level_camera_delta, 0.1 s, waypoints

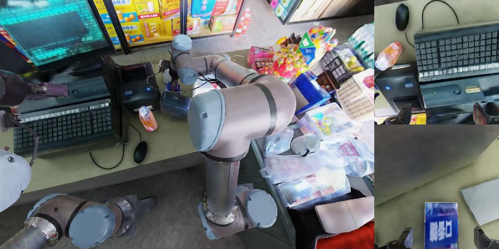R -52 767 561, -16 99 3, 14 0 99, 87. L -376 399 253, -4 89 46, -100 0 -8, 88. Camera 812, 3 92 38, 100 -4 0

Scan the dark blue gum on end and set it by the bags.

R496522499499500500501
